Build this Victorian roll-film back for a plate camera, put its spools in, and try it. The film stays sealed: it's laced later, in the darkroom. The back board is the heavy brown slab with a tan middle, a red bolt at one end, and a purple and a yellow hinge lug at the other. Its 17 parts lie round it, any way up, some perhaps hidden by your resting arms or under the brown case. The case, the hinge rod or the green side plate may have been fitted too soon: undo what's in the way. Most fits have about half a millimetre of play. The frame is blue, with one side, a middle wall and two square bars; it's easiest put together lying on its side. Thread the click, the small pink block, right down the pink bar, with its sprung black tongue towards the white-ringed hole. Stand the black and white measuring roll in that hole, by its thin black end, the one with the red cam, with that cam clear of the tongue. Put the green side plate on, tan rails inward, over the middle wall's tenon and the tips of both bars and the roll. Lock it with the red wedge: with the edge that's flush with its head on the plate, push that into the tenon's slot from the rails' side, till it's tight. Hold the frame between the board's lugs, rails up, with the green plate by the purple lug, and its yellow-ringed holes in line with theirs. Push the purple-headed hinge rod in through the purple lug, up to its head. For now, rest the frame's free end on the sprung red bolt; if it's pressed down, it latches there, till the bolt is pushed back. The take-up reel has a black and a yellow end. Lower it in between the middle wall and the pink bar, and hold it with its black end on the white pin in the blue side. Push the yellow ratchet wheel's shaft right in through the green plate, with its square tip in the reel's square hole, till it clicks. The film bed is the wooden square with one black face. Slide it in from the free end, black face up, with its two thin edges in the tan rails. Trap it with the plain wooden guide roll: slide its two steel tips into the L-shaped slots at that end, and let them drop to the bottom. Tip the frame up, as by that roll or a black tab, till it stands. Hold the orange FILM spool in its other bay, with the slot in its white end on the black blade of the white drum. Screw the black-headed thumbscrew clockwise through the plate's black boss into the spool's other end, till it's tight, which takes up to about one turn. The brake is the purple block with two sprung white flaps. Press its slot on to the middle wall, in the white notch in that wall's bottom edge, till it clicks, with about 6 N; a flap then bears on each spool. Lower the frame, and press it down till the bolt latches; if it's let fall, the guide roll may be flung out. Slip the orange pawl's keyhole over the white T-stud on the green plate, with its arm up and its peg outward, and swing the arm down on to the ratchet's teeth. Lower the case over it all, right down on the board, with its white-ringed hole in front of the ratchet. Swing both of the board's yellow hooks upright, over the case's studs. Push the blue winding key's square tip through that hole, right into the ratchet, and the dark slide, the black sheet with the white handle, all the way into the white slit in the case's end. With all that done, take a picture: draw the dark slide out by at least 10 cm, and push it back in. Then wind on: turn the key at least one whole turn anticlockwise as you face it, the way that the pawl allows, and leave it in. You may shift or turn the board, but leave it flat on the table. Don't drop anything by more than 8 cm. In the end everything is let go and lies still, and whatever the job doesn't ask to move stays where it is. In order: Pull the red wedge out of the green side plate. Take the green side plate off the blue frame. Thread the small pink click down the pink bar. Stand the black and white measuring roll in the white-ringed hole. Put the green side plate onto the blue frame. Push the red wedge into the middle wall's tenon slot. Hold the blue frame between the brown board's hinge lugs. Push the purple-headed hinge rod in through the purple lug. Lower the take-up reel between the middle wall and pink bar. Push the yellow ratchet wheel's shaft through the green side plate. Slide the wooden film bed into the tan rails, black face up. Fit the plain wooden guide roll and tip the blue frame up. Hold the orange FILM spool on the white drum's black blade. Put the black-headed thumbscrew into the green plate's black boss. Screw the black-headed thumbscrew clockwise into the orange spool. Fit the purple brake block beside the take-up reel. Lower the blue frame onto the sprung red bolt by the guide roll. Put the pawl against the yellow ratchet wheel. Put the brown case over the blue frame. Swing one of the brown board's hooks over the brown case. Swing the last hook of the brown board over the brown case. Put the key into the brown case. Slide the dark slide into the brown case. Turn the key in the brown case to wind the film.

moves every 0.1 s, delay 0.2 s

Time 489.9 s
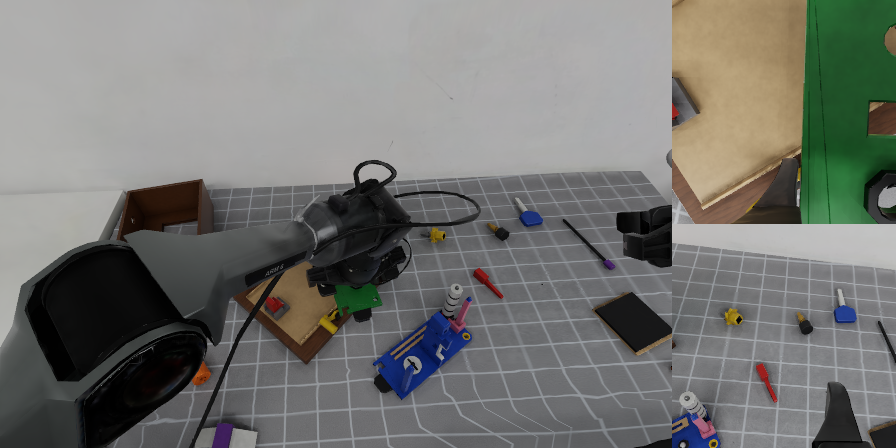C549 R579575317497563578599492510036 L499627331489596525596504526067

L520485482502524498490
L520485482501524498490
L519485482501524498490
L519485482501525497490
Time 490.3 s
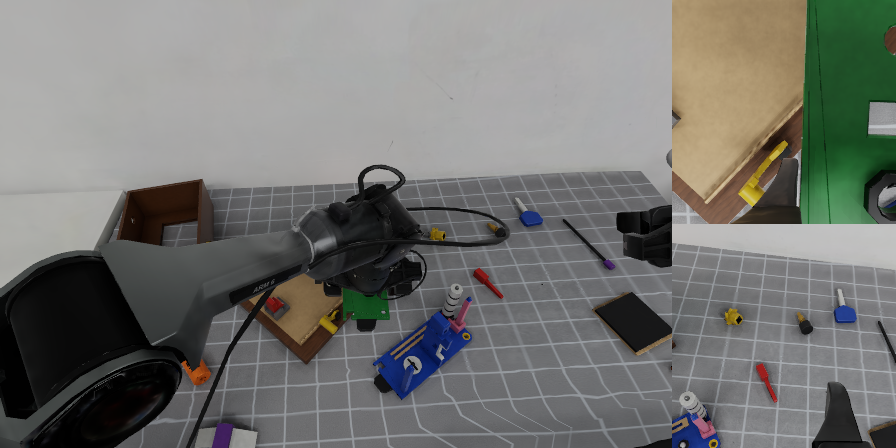C549 R579575317497563578599492510036 L504624327496596526600505500067

L520484482501525497490
L520484482501524497490
L520484482502524497490
L520484482502524497490
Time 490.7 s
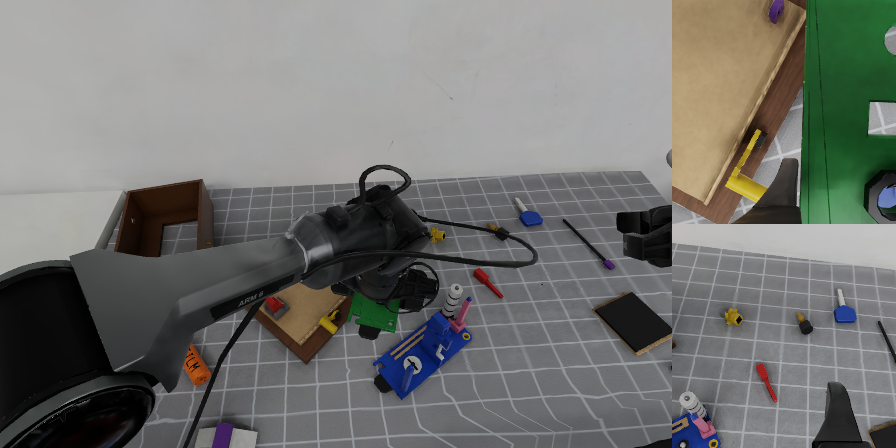C549 R579575317497563578599492510036 L509620322503597525596504473067

L520484482501524497490
L520484481501524497490
L521483481501524497490
L521481482501524497490
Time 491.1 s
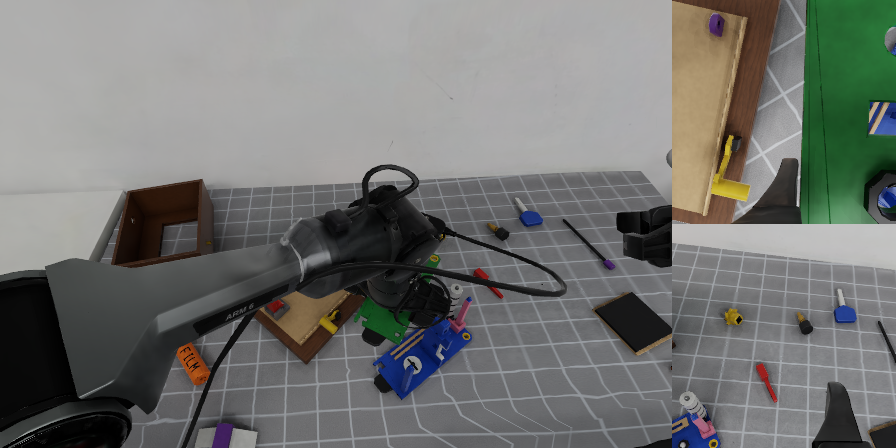C549 R579575317497563578599492510036 L514616317509597523586504449067

L519482483501522497490
L515484487501516497490
L513490488501513496490
L513494490501511496490
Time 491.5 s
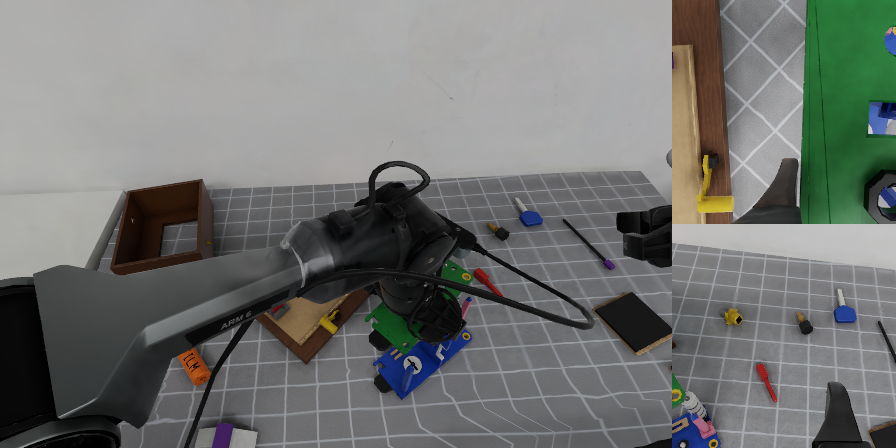C549 R579575317497563578599492510036 L519613312514597519570504429067

L511496492501509496490
L510499494501505496490
L508502497501503496490
L507504498501501496490
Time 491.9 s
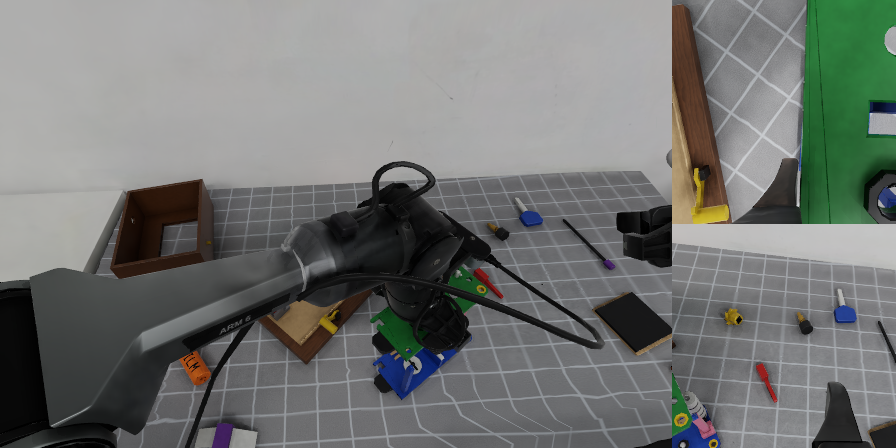C549 R579575317497563578599492510036 L521612309517597517562503421067

L507505498501501496490
L507504498501500497490
L507502498501500497490
L507501498501500497490
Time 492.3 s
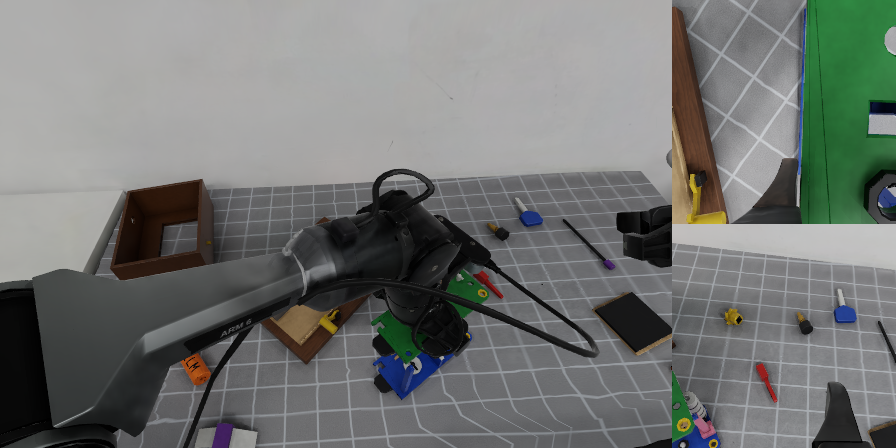C549 R579575317497563578599492510036 L521614309517597517561503421067

L506501499501500497490
L506501499
L505500499
L505500499
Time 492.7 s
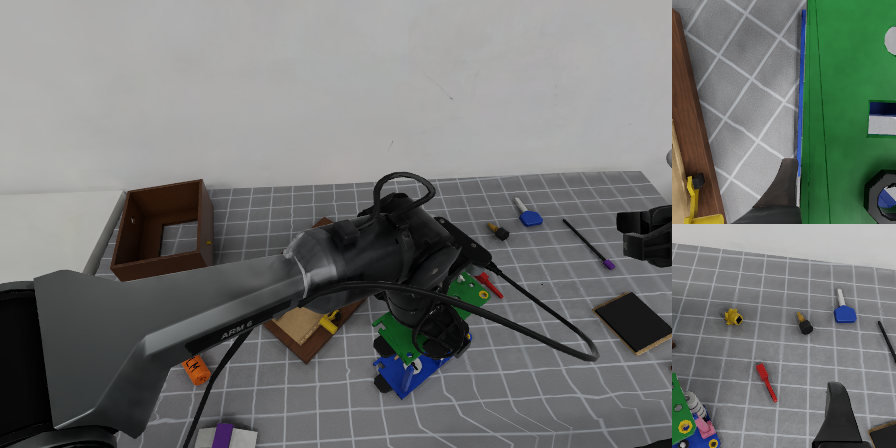C549 R579575317497563578599492510036 L522614309518597518560503420067

L503500499
L502499499
hold
hold
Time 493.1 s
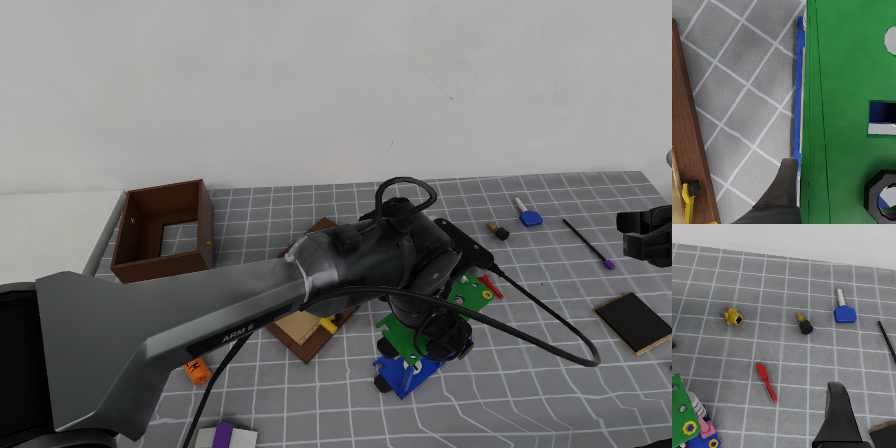C549 R579575317497563578599492510036 L523615309520596518560503420067

hold
L500501501
L500503502499500501490
L500505502
L500507502498500501490
L500507502
L500506502
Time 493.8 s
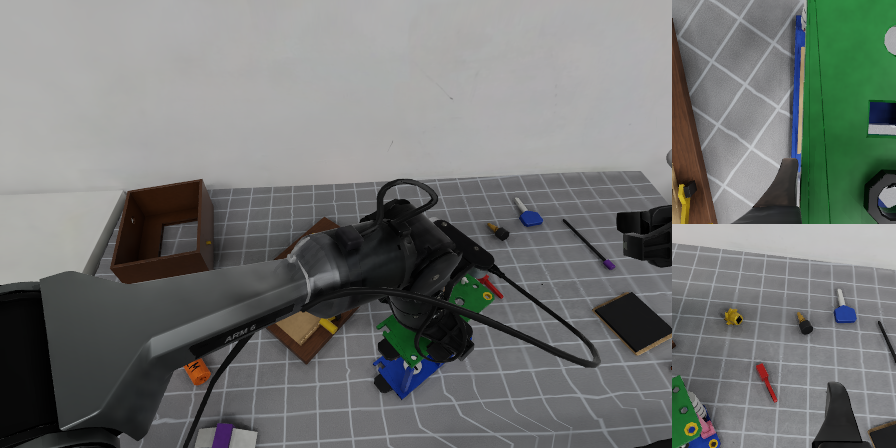C549 R579575317497563578599492510036 L523616308520596518561502421067

L500505503
L500505503
L500506502
L499507502
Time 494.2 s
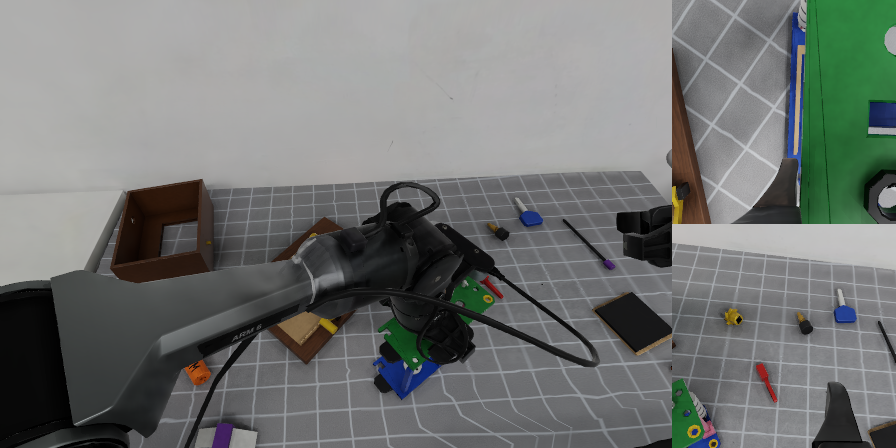C549 R579575317497563578599492510036 L524617308520597517561501421067

L499509502
L499510502
L498510501
L497512501
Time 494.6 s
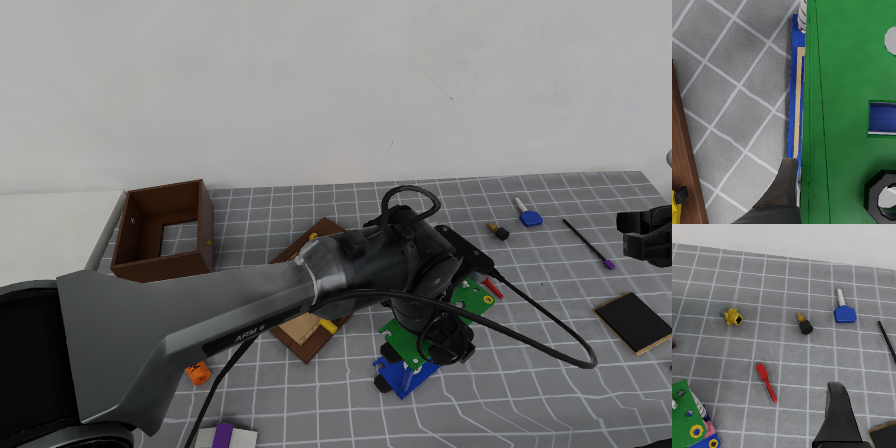C549 R579575317497563578599492510036 L524618308520596517561501421067

L496515500
L500500500500500500490
L500500500
L499502500
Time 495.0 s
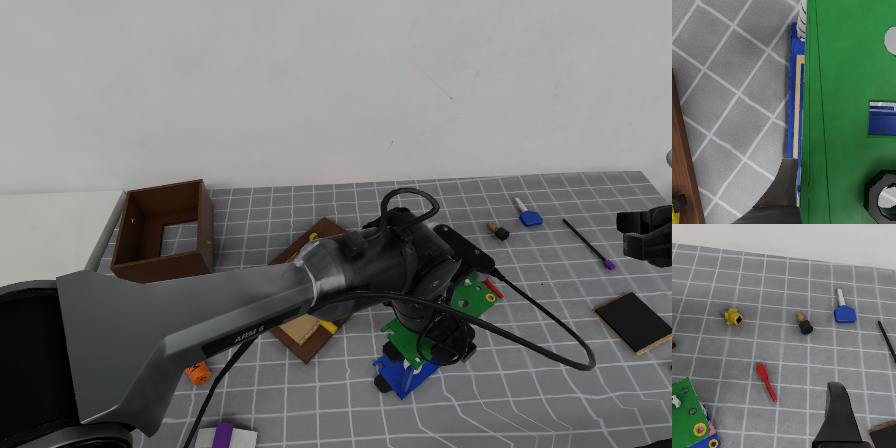C549 R579575317497563578599492510036 L525618309522596518561501421067

L499502500
L496503501
L493504502499500503490
L491505503499500504490
L491505502499500504490
L491505502499500504490
L491505502499500504490
L493505502499500504490
L495505501499501504490
L496504501499501504490
L496504500499501504490
L496504499499500504490
L496505499499500503490
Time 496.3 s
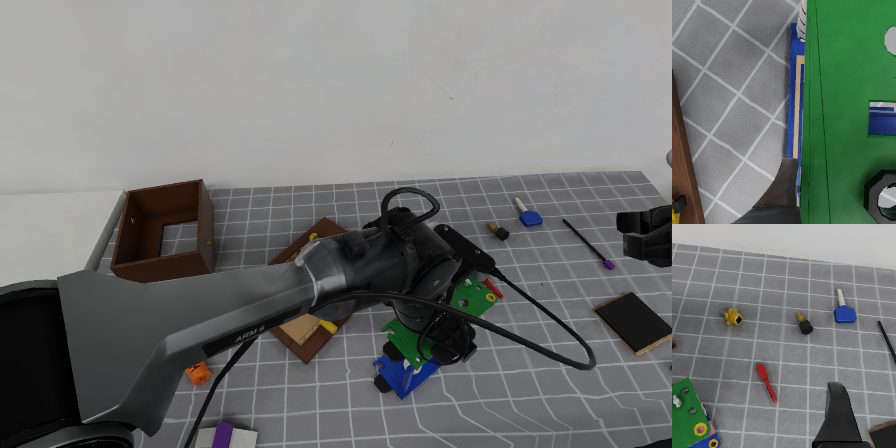C549 R579575317497563578599492510036 L525618309522596518561501421067

L495505498499500503490
L495505497499500503490
L493505498499500503490
L492505498499500503490
L491505499499500504490
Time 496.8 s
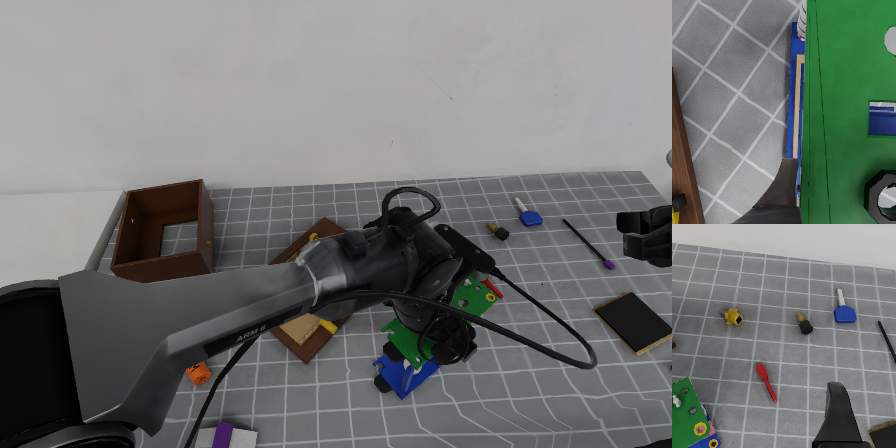C549 R579575317497563578599492510036 L525618309522596518561501421067

L490505500499500504490
L490505501499500503490
L490505502499500504490
L492505502499501504490
L493505503499501503490
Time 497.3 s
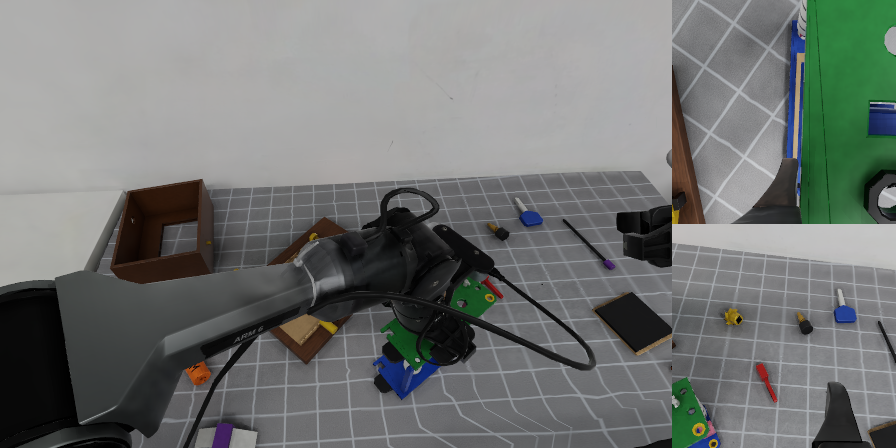C549 R579575317497563578599492510036 L525618309522596518561501421067

L494505501499501503490
L496505499499501504490
L496505499499500503490
L495504500499500503490
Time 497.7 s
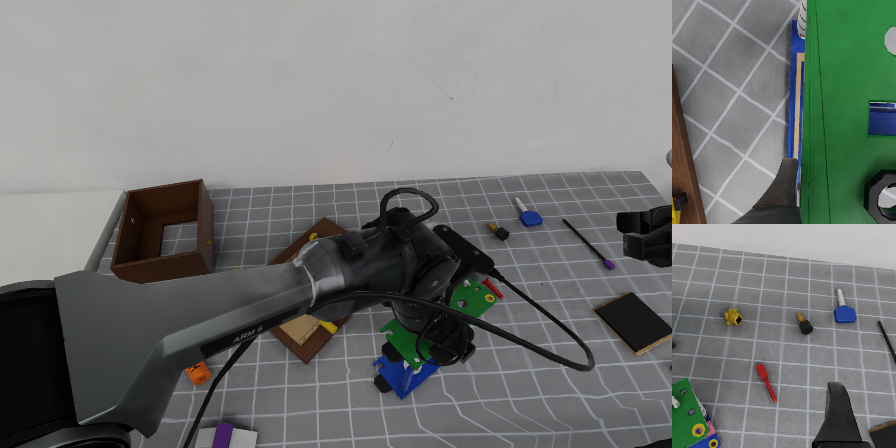C549 R579575317497563578599492510036 L525618309522596518561501421067

L494505501499500503490
L495505501499500503490
L495504501500500503490
L494505501500500504490
L495504500499500503490
L495504500
L498502500
hold
L500503500
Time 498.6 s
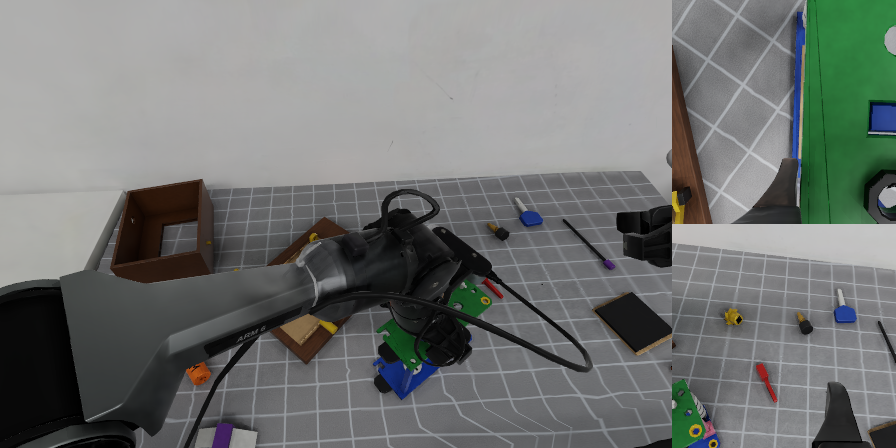C549 R579575317497563578599492510036 L523619309519597517561502421067

L500506500
L500507500
L500509500
L501509500
L501506500
L501505500
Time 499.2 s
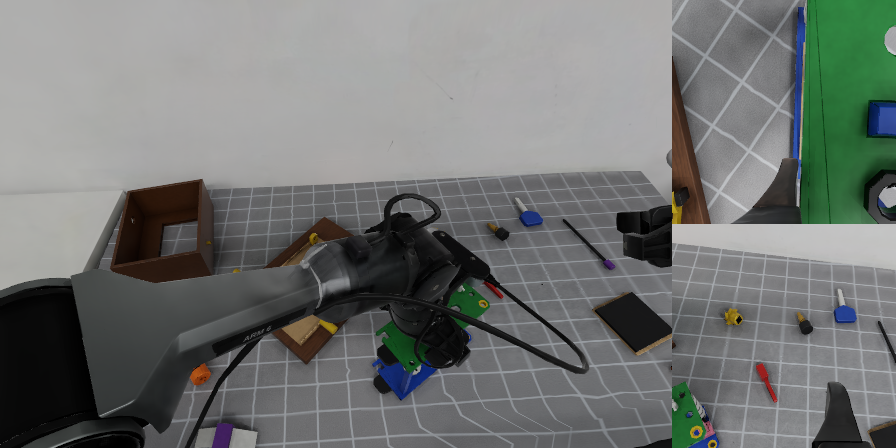C549 R579575317497563578599492510036 L523621309518597517561502421067

L502504501
L502504501
L502504501
L502503501
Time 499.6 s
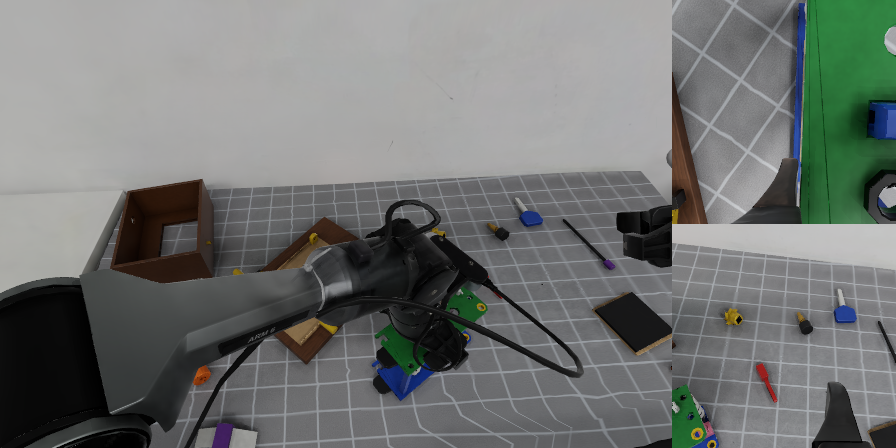C549 R579575317497563578599492510036 L523623308518597516561502420067

L502503501
L502502501
L502503501
L502505501
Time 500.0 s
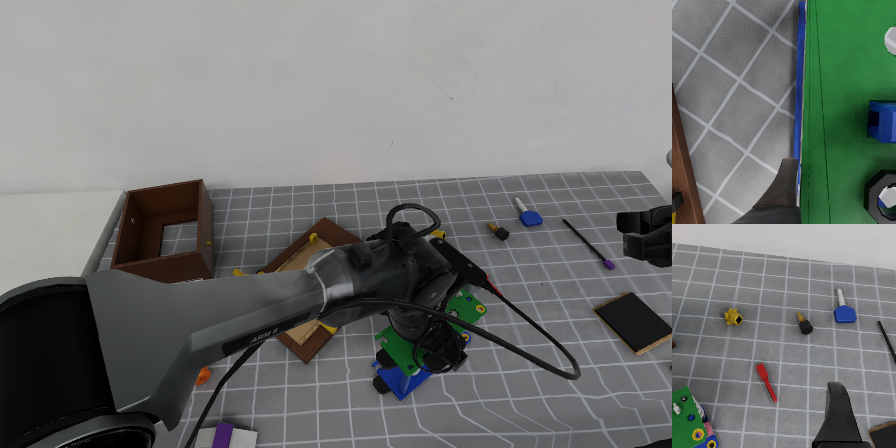C549 R579575317497563578599492510036 L523624308518597516561502420067

L502506501
L500500500500500500490
L500500500
hold
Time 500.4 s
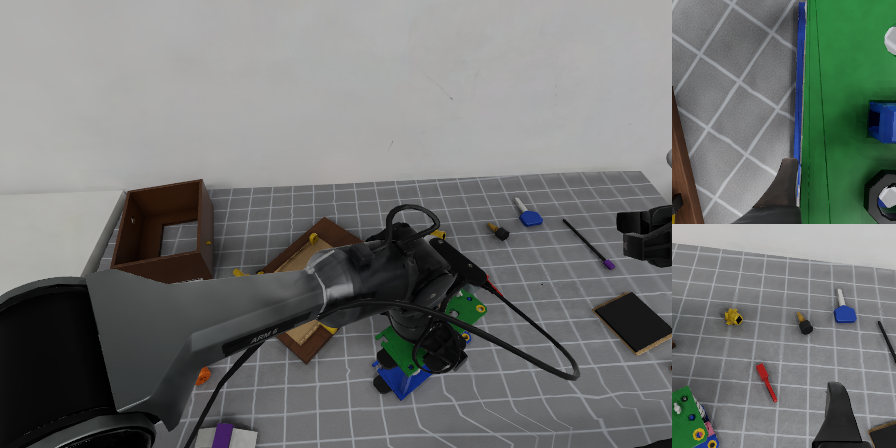C549 R579575317497563578599492510036 L523624309518597517561502420067

hold
L500500500500500500520
L500500500500500500520
L500500500500500500516
hold
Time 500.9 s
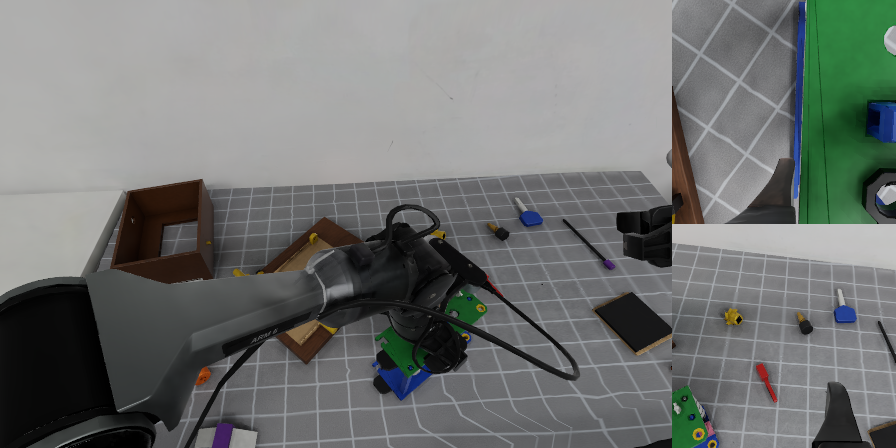C549 R579575317497563578599492510036 L523624308518597517561502420077

hold
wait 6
R495511508497498499495 L498490500
R490522516494495498495 L496480500
R488532520492493497500 L488475499501497499500
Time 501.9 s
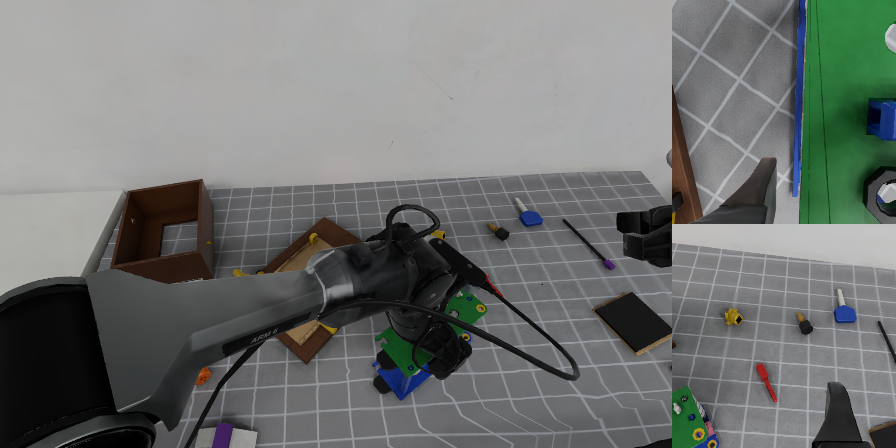C549 R579575317497563577599492510035 L523624308518597516561502420086

R488539520490492497500 L480474499502495498500
R487543518489491497500 L475476499503493498500
R490530512492494498500 L479486499502495500500
R491530512493494498500 L474489499502493500500
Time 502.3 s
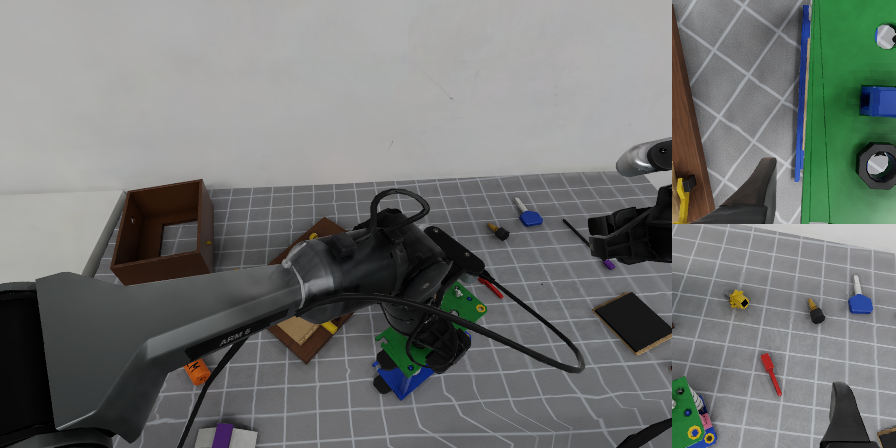C549 R577584323495570571598489517032 L520617308519596518563502422086

R490533514492493498500 L465489499503490499500
R489540516490492497500 L458487499504487498500
R491530511492494498500 L471489501504491497500
R491529512492495498500 L472489501505491497500
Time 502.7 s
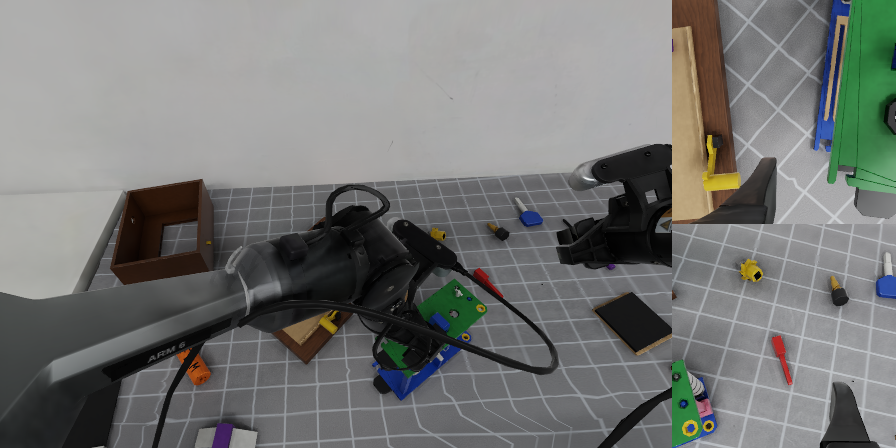C549 R574595328493577563596489525032 L511613307518596522569504428086

R490531515492494498500 L468488501505490497500
R488536518491492498500 L461486501505488496500
R491525513494494499500 L472490501504491497500
R490525513494494499500 L471490501504491497500
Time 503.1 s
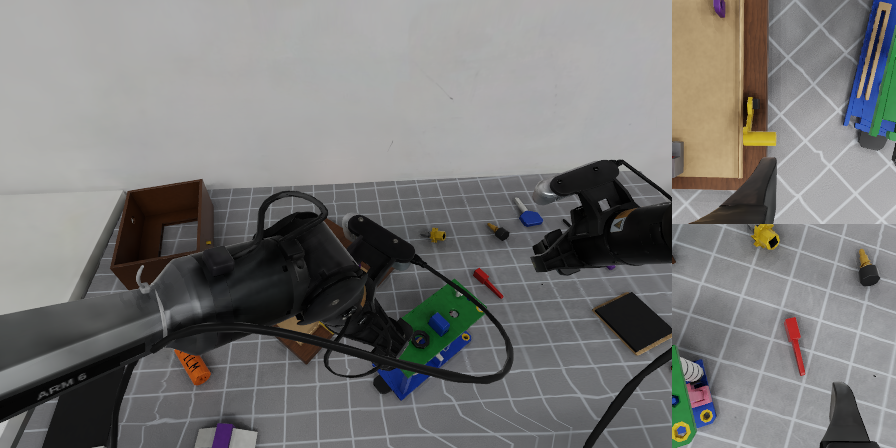C549 R572606332492584553594489533032 L500609307517594529576506436086

R489529515492494498500 L467489500505490497500
R488536518491493497500 L460487500506488496500
R491526513493495498500 L472491501504491497500
R491526512493494498500 L471491501504491497500
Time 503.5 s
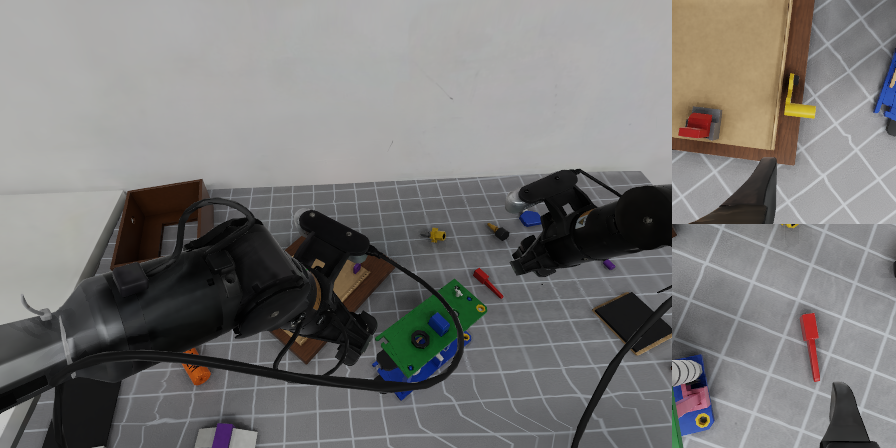C549 R569616336490589544591490541032 L490605307516592535583506445086

R490530514492494498500 L467489500505490497500
R489536514491493498500 L460487499506488497500
R490531510491494498500 L457486499506487497500
R492525507492495499500 L455487499505486497500
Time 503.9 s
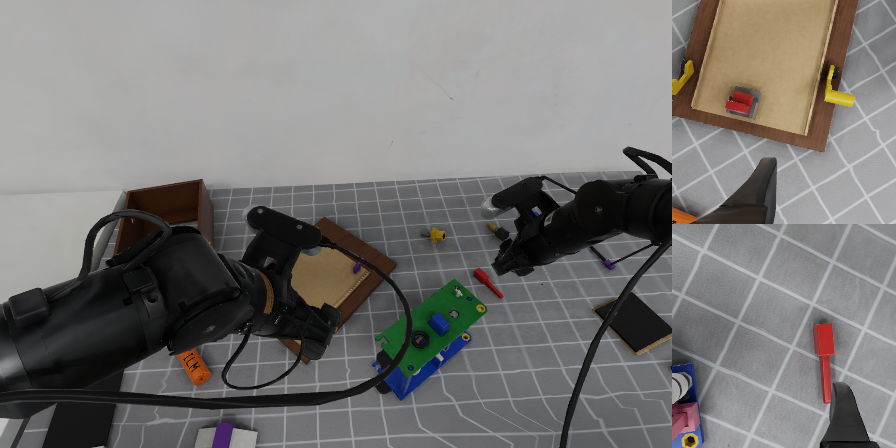C549 R566625342491593536588491547032 L480601307516590542589506454086

R493520505493496499500 L455488498504487498500
R495513502495497500500 L455489497504487498500
R497507499497499500500 L455489497504487498500
R498503497 L455489497505487498500
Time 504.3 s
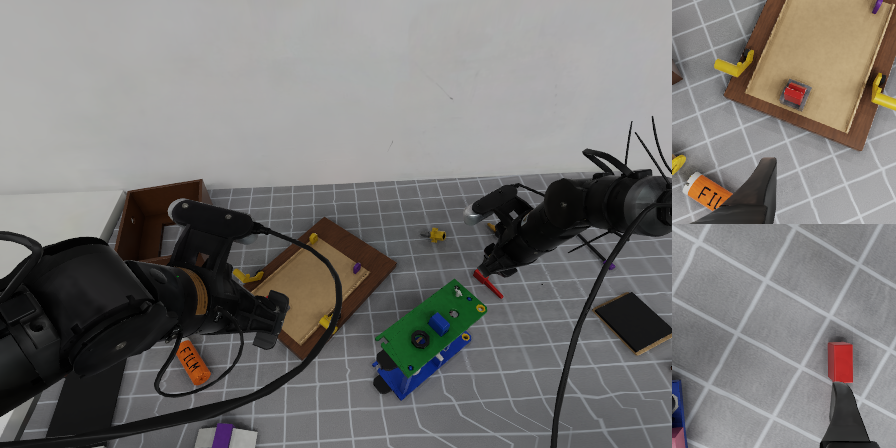C549 R564633345491595529585492552032 L466596307513586550595504469086

R498502497 L456489497504488498500
R498503497 L456490496504488498500
R498502497 L459491495504489498500
R499502497 L465492494503490498500
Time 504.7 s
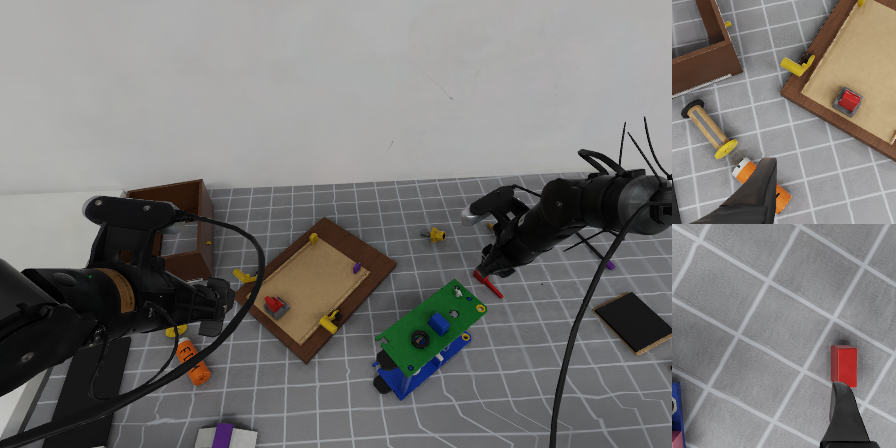C549 R564634345491596528584493553032 L451590308507582557599503484086

R499502498 L471493494502491498500
R499502499 L476495495502493499500
L481496496502495499500
L485497497501496499500
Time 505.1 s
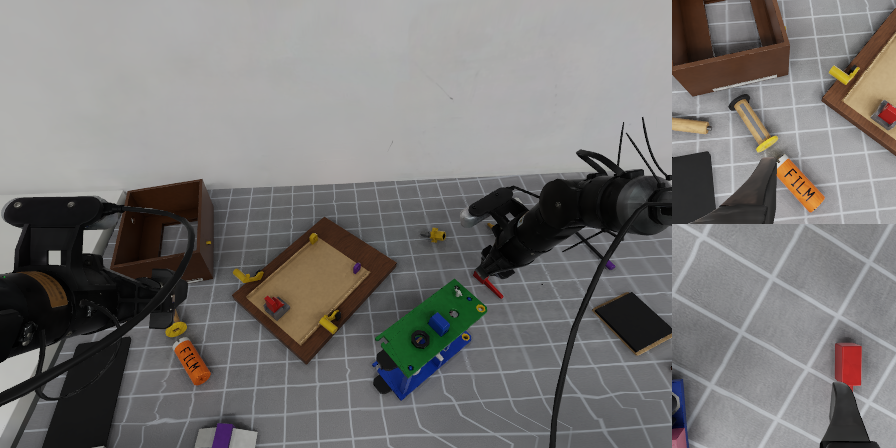C549 R564634345491596527584493553032 L439587307501579561600501497086

L489497497501497498500
L491497497501498498500
L492496498502498499500
L493496498502498499500
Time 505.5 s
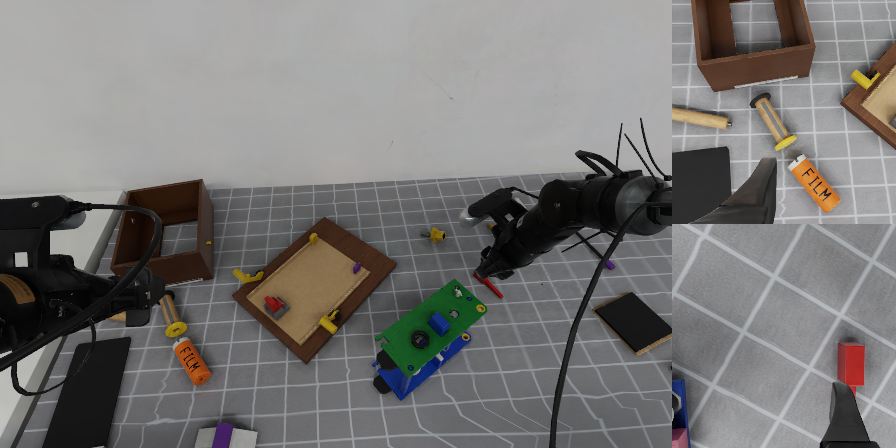C549 R564635345491596527584493553032 L434586306499579562600500502086

L493496499502498499500
L493496499502498499500
L496496499
L499496499
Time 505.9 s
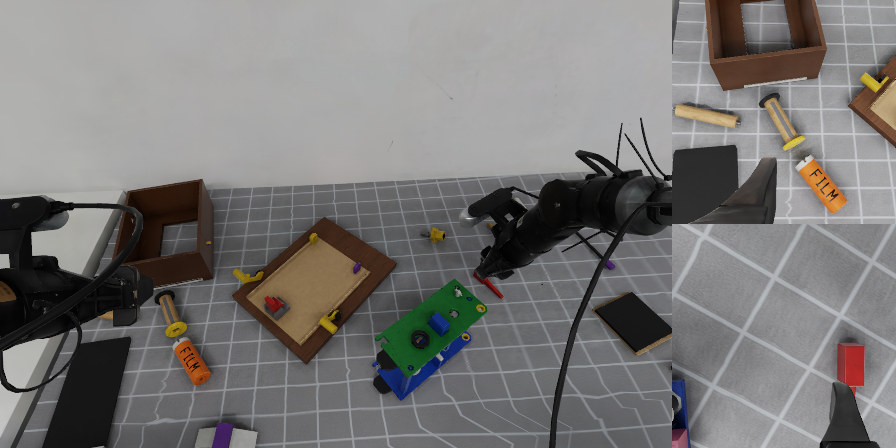C549 R564635345491596527584493553032 L431585306498578562600499505086

L501497500
L501497500
L501497500
L500497500
L501497500
L500498500
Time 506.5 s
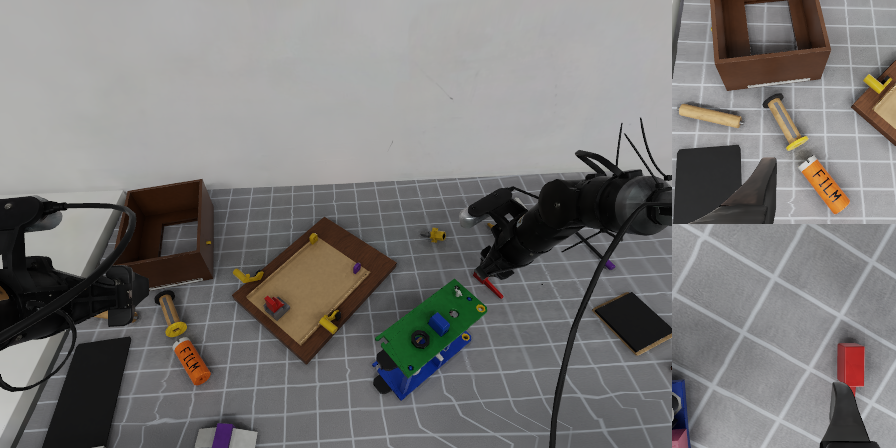C549 R564635345491596527584493553032 L430585305497578563600499505086

hold
hold
hold
R499502500
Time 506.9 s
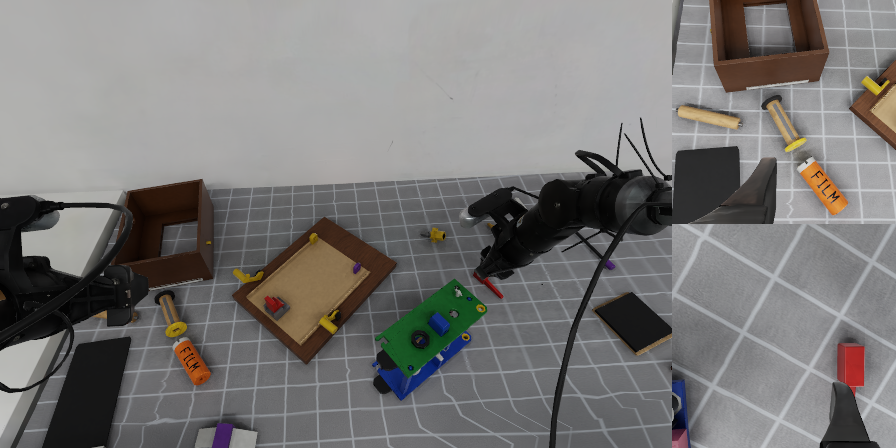C549 R564635345491596527584493553032 L430585305498577563600498505086

R498505501
R498507502
R498507503
R498507505
R498506505
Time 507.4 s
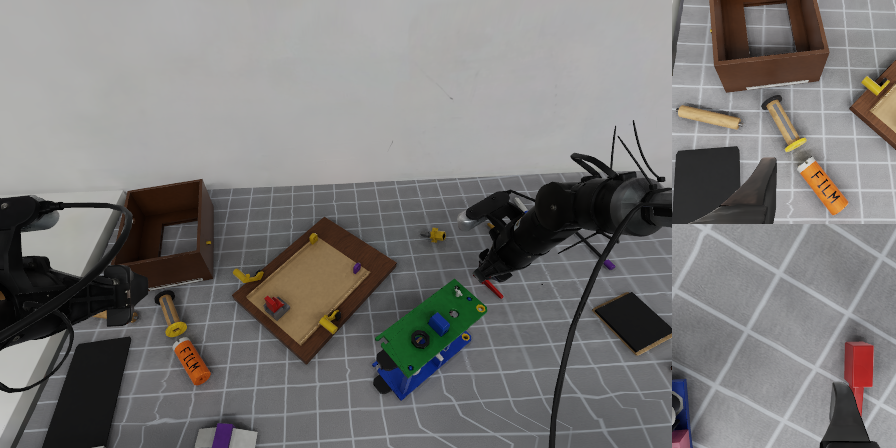C549 R563637344491596525584494554032 L430585305498577563600498505086

R498506506502500501500
R498506506
R499506505
R499506506
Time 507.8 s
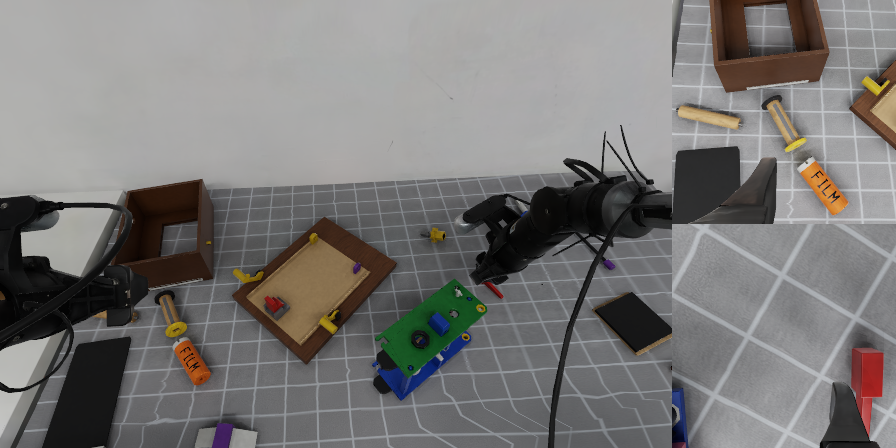C549 R563639345490596525585495553032 L430585305498577563600498505086

R499506506
R499505506
R499506506
R499506506
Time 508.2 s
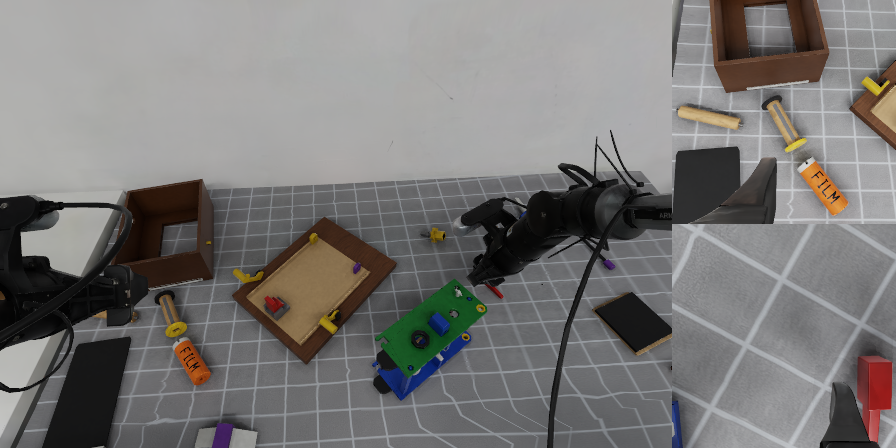C549 R562642345490596525585495552032 L430585305498577563600498505086

R499505506
R499504506
R499504506
R499502505
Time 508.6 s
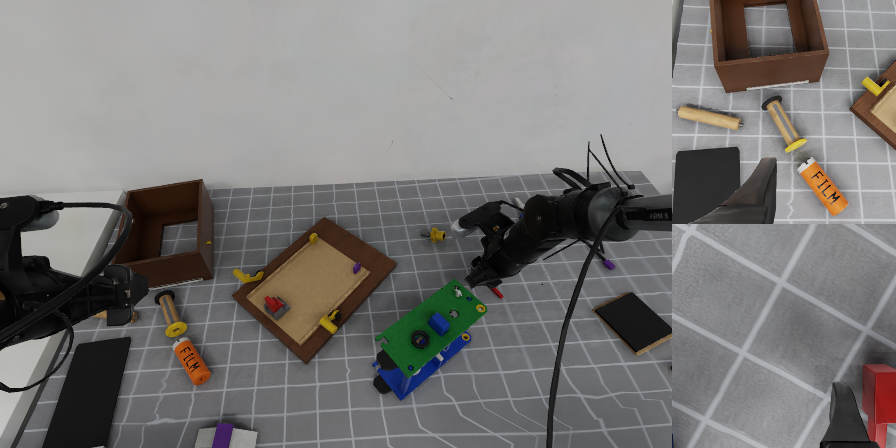C549 R562644346490596525585495552032 L430585305498577564600498505086

R500501504
R500499504
R500499503
R500499503
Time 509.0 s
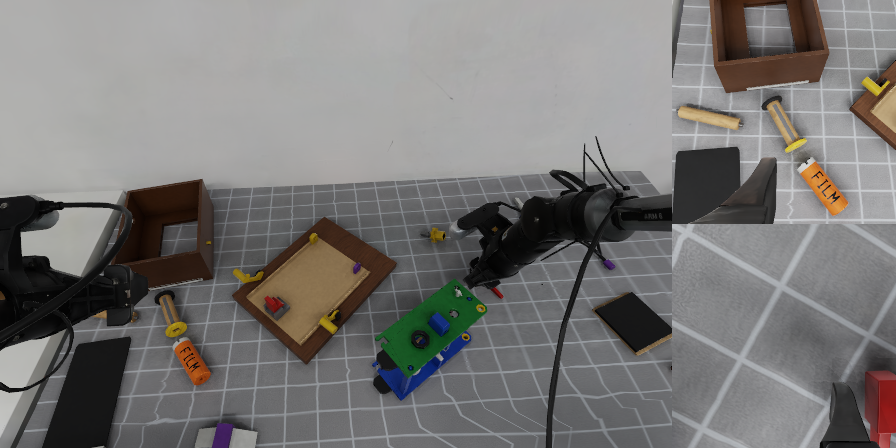C549 R562645346490596525585495552032 L430585305498577564600498505086

R500499503
R500499502
hold
hold
R500500500500499500468
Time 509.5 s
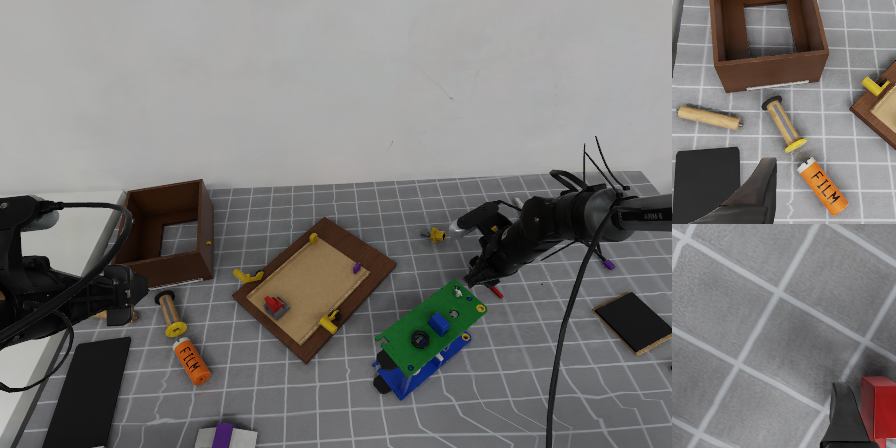C549 R562645347490596526585494553032 L430585305498577564600498505086

R500500500500499500468
R500500499500500500483
R500500499500500500490
R501500499500500500490
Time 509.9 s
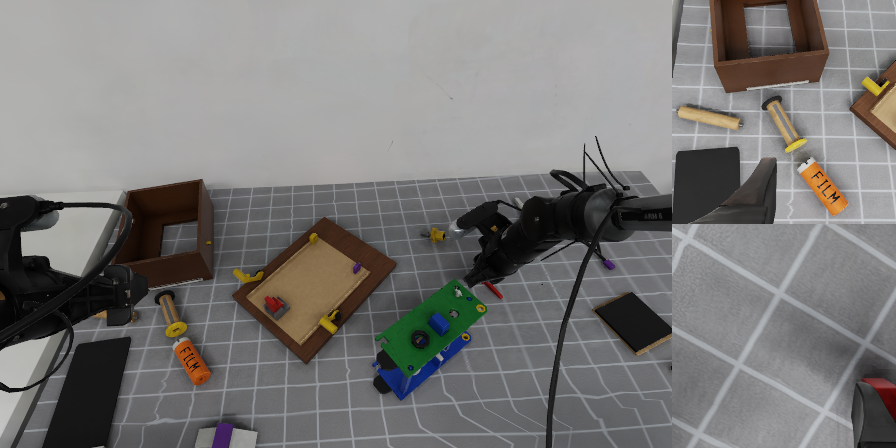C549 R562645347490596527584494554011 L430585305498577564600498505086

R501500499499500500490
R500501499
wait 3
R500492499
R500483499
R494467496
R489453493501499500490
R481446489
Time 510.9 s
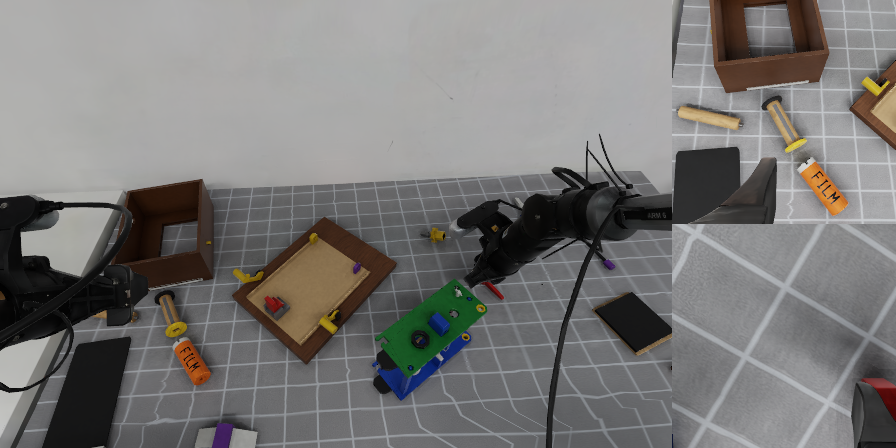C549 R561642346489596525584495554011 L430584305498577564600498505086

R476445485500498500490
R469450482
R464454480499499500490
R464464481
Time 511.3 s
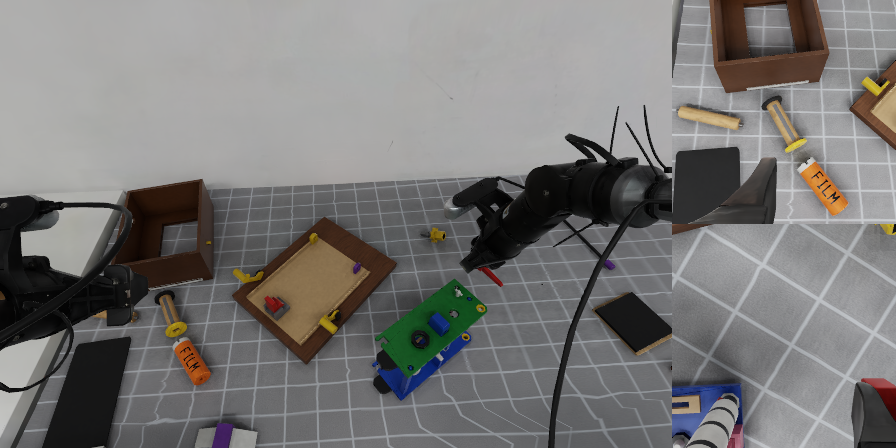C549 R554626343488596525583496556011 L430584305498577564600498505086

R465472484499499500490
R469478487
R468483488
R465487488500500500490
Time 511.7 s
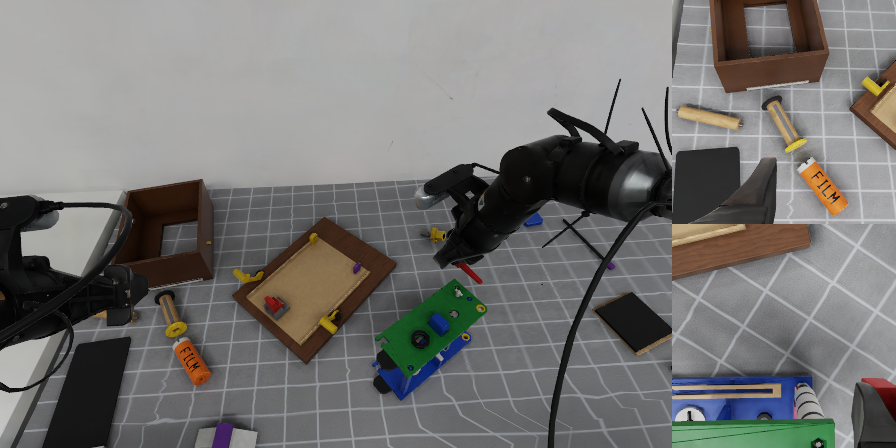C549 R541615336486596523582498558011 L430584305498577564600498505086

R466490489
R469501491500500500490
R473510493
R477514496
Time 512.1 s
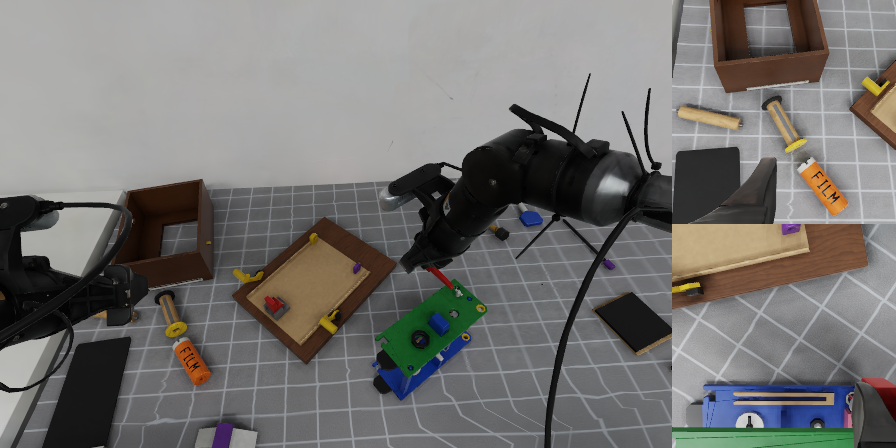C549 R529612332485596522581499559011 L430584305498577564600498505086

R480512500501500500490
R487505504
R493505502
R495505500
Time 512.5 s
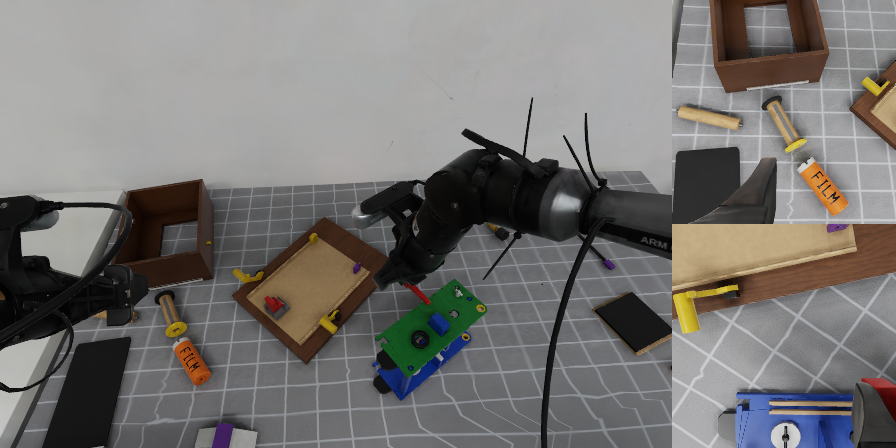C549 R521616328486597519580500560011 L430584305498577564600498505086

R497507499
R499507499
R502504499
R504502498
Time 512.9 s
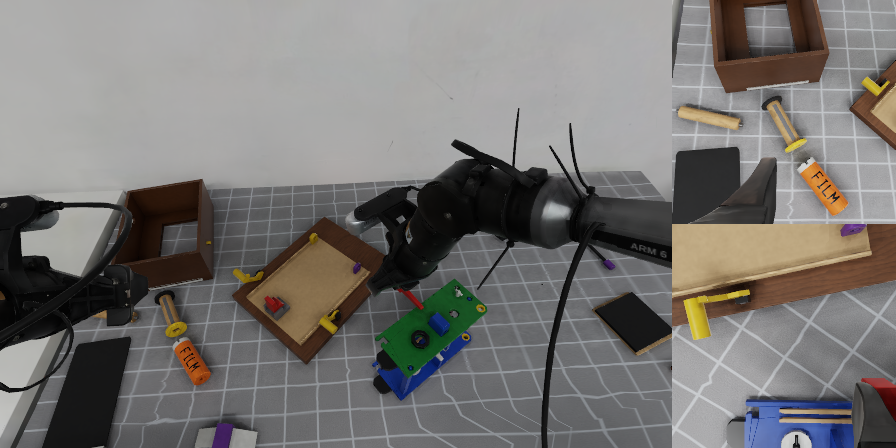C549 R519618327485597520580500560011 L430584305498577564600498505086

R506501496
R506498496
R504497498
R503498500
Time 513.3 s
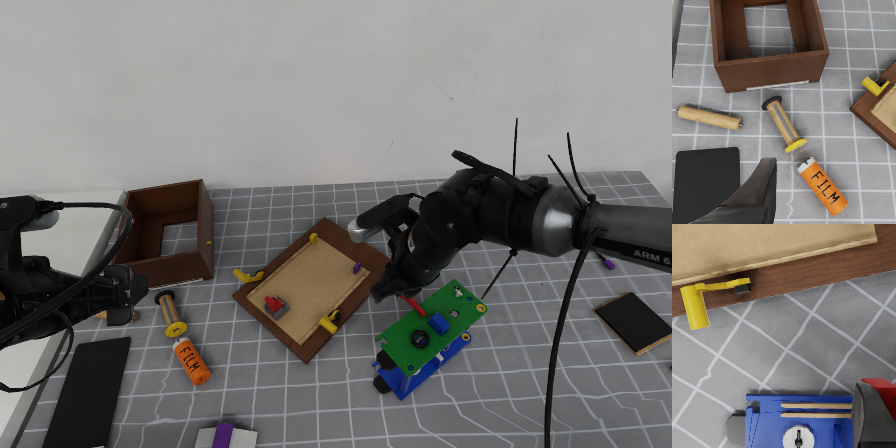C549 R520620325485597520580500559011 L430584305498577564600498505086

R502498502
R501498502
R501498503
R501498503
